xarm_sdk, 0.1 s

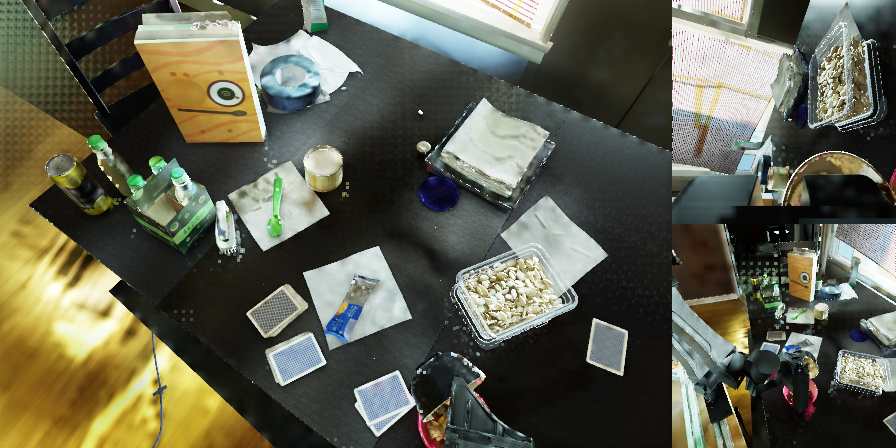R 288 -118 182, 98 2 -21, -20 -26 -94, 4. Camera 148 1 805, 46 17 -87, 31 -95 -1
arm.set_servo_cartesian([287.8, -118.0, 181.7, -102.7, -14.8, -85.8])
arm.set_gripper_position(40)

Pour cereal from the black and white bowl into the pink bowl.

arm.set_servo_cartesian([291.7, -113.6, 181.5, -105.2, -16.8, -85.3])
arm.set_gripper_position(0)
